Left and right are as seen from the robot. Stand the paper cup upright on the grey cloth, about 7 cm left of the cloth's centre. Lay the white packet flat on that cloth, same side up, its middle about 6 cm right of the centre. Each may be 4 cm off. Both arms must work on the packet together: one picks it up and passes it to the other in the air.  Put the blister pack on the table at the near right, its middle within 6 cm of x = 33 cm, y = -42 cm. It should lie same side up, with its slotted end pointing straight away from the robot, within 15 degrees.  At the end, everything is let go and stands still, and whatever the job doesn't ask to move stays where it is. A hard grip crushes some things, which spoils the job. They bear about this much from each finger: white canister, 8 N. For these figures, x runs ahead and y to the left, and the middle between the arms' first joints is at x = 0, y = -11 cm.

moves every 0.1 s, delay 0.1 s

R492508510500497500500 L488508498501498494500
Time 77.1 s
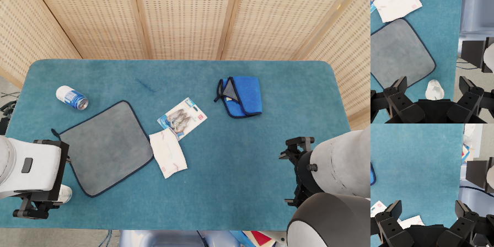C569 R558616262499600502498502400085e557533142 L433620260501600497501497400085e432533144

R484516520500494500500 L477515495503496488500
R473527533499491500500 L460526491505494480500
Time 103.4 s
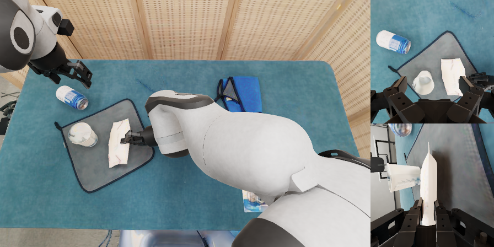C569 R446680301414551498551586501016e539558242 L421629330500600500599500484085e436533215

R498503499500500487540
R496504498500500483535
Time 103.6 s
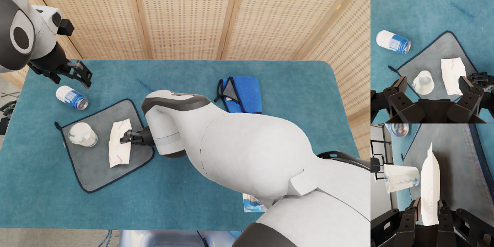C569 R447681302417556498556583501030e538557240 L421629330500600500599500484085e436533215

R495504499500500481526
R496504500500499483518
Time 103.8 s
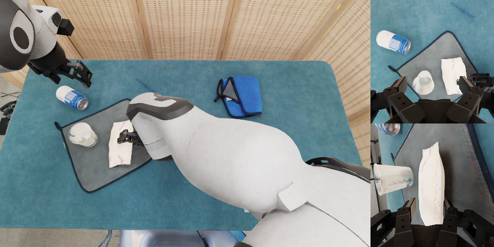C569 R446681301425566499566575501047e534556238 L421629330500600500599500484085e436533215

R509505501500499489509
R518504501500500495500
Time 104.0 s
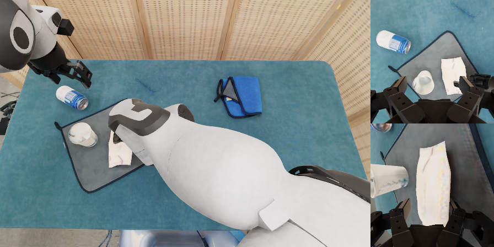C569 R445682301433574499574567502060e530555235 L421629330500600500599500484085e436533215

R526502501500500498500
R525499500500500498500
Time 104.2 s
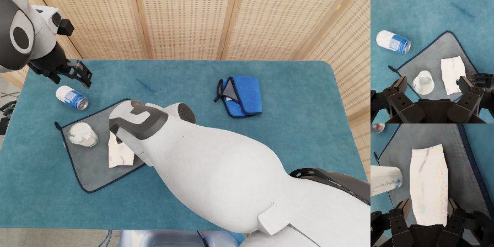C569 R449683302435576499576565501060e530554235 L421629330500600500599500484085e436533215

R527492499
R531487498
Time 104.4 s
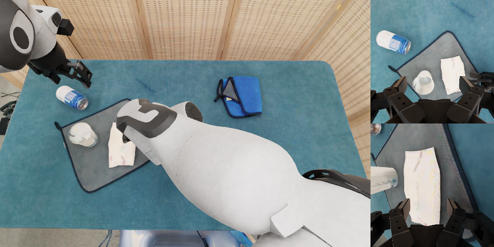C569 R454682302436577499577564501060e532552234 L421629330500600500599500484085e436533215

R526487499
R531479499
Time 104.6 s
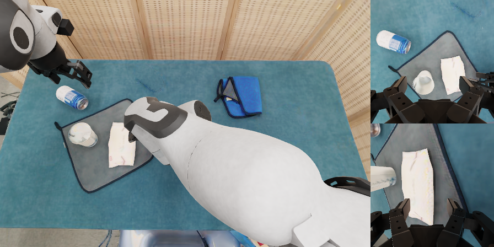C569 R461679302436577500577564501060e535549232 L421629330500600500599500484085e436533215

R537470498
R547459498
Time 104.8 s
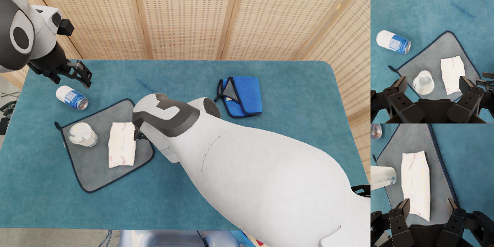C569 R467675302436577500577564502060e538545229 L421629330500600500599500484085e436533215

R548458498
R526480498
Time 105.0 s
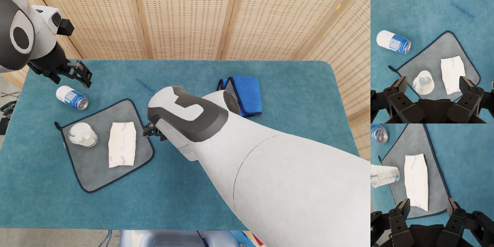C569 R477666303436577500577564502060e543539222 L421629330500600500599500484085e436533215

R506497497
R494506498
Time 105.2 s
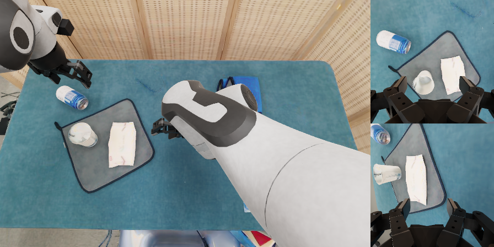C569 R482662302436576499576564501060e546536219 L421629330500600500599500484085e436533215

R497503500
R501499502
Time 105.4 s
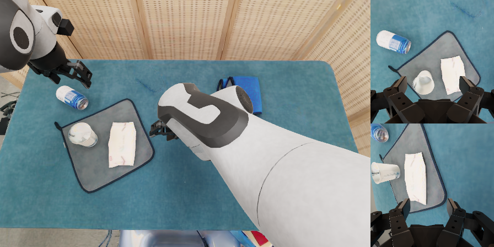C569 R480663302436577499577564502060e545537219 L421629330500600500599500484085e436533215

hold
hold
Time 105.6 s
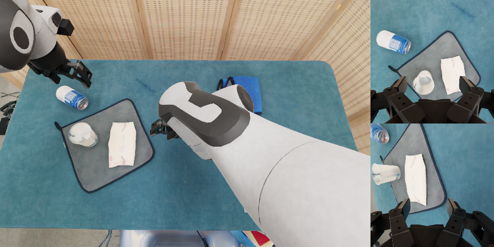C569 R481663302436577499577564501060e545537220 L421629330500600500599500484085e436533215

hold
hold
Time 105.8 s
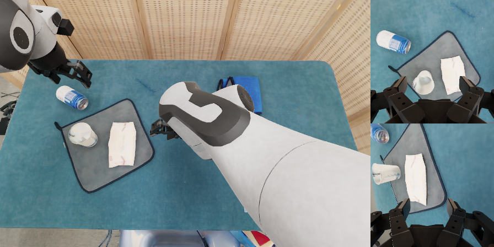C569 R481663302436577499577564501060e545537220 L421629330500600500599500484085e436533215

hold
hold
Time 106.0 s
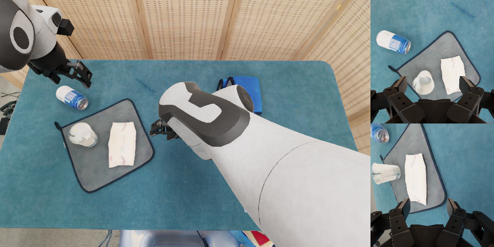C569 R481663302436577499577564501060e545537220 L421629330500600500599500484085e436533215

hold
hold
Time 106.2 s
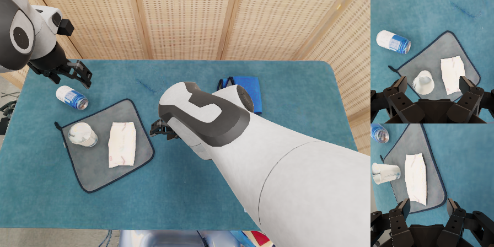C569 R481663302436577499577564501060e545537220 L421629330500600500599500484085e436533215

hold
hold
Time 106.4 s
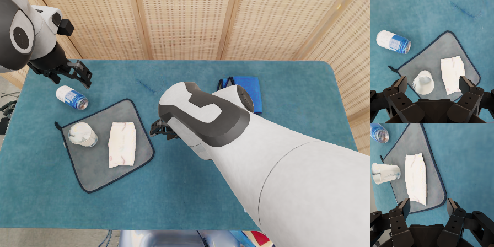C569 R481663302436577499577564501060e545537220 L421629330500600500599500484085e436533215

hold
hold
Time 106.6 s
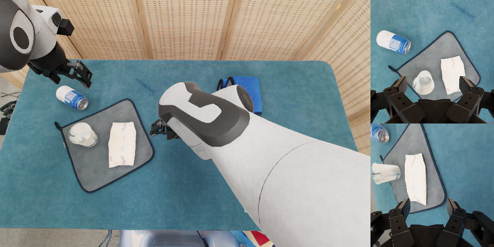C569 R481663302436577499577564501060e545537220 L421629330500600500599500484085e436533215

hold
hold
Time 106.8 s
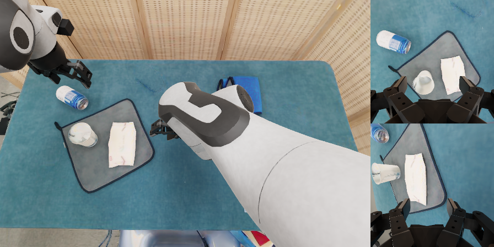C569 R481663302436577499577564501060e545537220 L421629330500600500599500484085e436533215

done
